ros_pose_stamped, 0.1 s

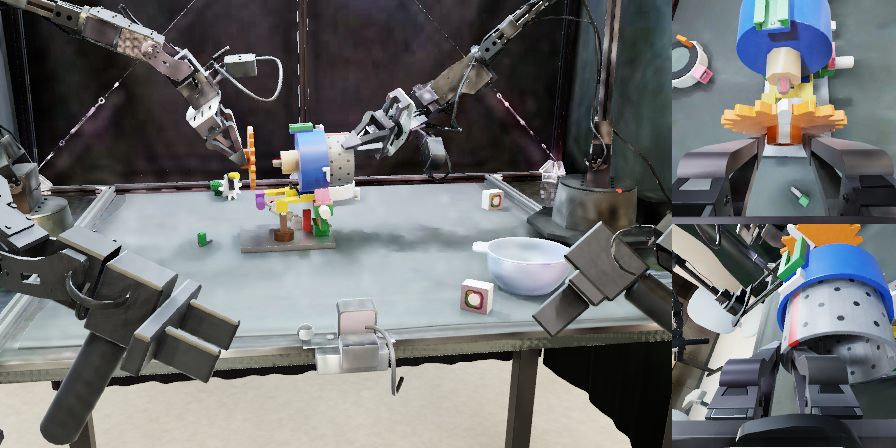R 39 -47 170, -47 82 -32, 69 11 -72, 4. L 58 135 153, 16 -58 -80, -99 -6 -16, 30. Camera -1022 106 369, 95 -11 -30, -12 -99 0
right_pose: {position: {x: 0.0393, y: -0.0471, z: 0.1705}, orientation: {x: -0.666, y: -0.467, z: -0.057, w: 0.579}}
right_gripper: {position: 0.0036}
left_pose: {position: {x: 0.0580, y: 0.1352, z: 0.1533}, orientation: {x: 0.672, y: -0.669, z: 0.277, w: 0.155}}
left_gripper: {position: 0.0295}

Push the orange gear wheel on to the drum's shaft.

right_pose: {position: {x: 0.0382, y: -0.0398, z: 0.1714}, orientation: {x: -0.670, y: -0.465, z: -0.057, w: 0.576}}
right_gripper: {position: 0.0000}
left_pose: {position: {x: 0.0579, y: 0.1355, z: 0.1533}, orientation: {x: 0.673, y: -0.669, z: 0.277, w: 0.155}}
left_gripper: {position: 0.0000}
